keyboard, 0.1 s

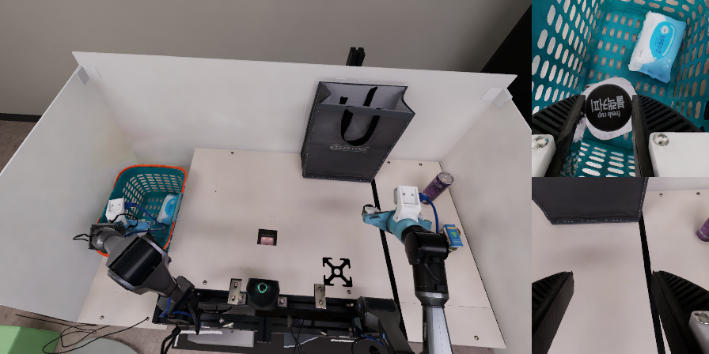R 357 706 370, 8 70 71, 99 0 -11, 70. L -448 919 411, -8 85 51, 98 -1 18, 38. Camera 1113, 2 83 56, 100 -2 0

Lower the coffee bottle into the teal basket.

L> f7 x38
